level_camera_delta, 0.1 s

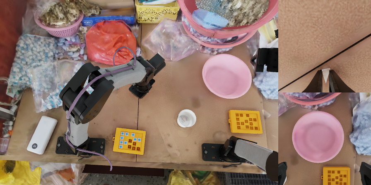R 409 543 288, 2 89 46, 100 0 -4, 90. L 9 829 283, 0 100 -1, 63 0 77, 7. Camera 842, 0 95 32, 100 0 0

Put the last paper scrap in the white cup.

R500500500500500500500 L497451499498500502495
